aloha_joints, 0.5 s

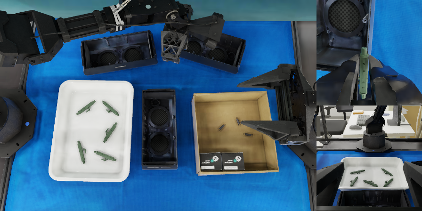R joints 1 -55 68 -2 -13 2, -6 -176 304, -2 100 1, 100 2 -1, 69. L joints 24 38 -26 0 66 39, 232 -56 97, 9 -19 -98, -96 24 -13, 9. Camera -169 -19 823, 29 3 -96, 4 -100 -2
[0.421, 0.658, -0.451, -0.008, 1.152, 0.679, 0.13, 0.020, -0.959, 1.194, -0.034, -0.235, 0.041, 0.99]

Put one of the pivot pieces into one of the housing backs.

[0.444, 0.894, -0.940, -0.019, 1.354, 0.787, 0.03, 0.020, -0.959, 1.194, -0.034, -0.235, 0.041, 0.99]
